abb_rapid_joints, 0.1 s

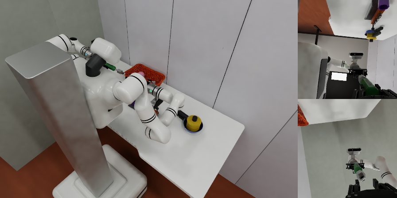R joints 6 109 -89 -92 -67 -88 -80, 221 6 319, -2 100 -1, -99 -2 10, 35. L joints -2 -80 -89 -68 43 -103 278, 217 177 322, 2 -99 -11, 99 3 -10, 28. Camera -392 -618 1027, 55 43 -72, 62 -79 0
T_ROB_R: MoveAbsJ [5.6,108.9,-89.1,-92.4,-67.0,-87.7,-79.7], vmax, fine, tool0;
T_ROB_R: g_MoveTo 35.1;
T_ROB_L: MoveAbsJ [-2.5,-80.2,-89.2,-67.7,42.6,-103.1,277.6], vmax, fine, tool0;
T_ROB_L: g_MoveTo 28.1;

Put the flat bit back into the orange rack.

T_ROB_R: MoveAbsJ [5.2,110.2,-89.6,-92.6,-67.3,-87.1,-79.5], vmax, fine, tool0;
T_ROB_R: g_MoveTo 34.4;
T_ROB_L: g_MoveTo 0.5;
